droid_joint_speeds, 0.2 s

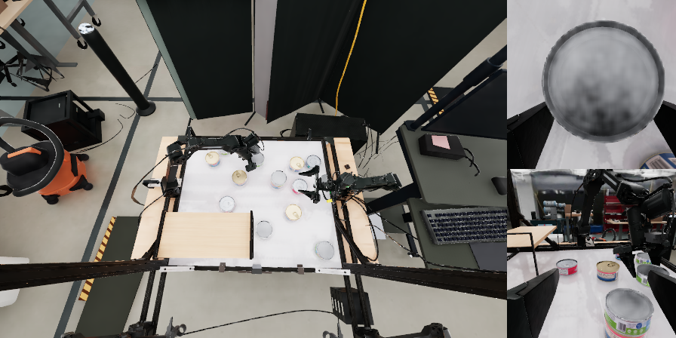R joints 9 2 0 1 15 1, 10 -218 181, 11 99 -1, 99 -11 -1, 80. L joints 25 119 87 -35 4 9, 189 15 57, 10 -39 -91, -97 -25 0, 78. Camera -305 -3 1023, 41 1 -91, 2 -100 -1

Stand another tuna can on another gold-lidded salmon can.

[0.00, 0.00, 0.00, 0.00, 0.00, 0.00, 0.00, -0.29, -0.97, -0.97, 0.02, -0.10, -0.23, 0.22]
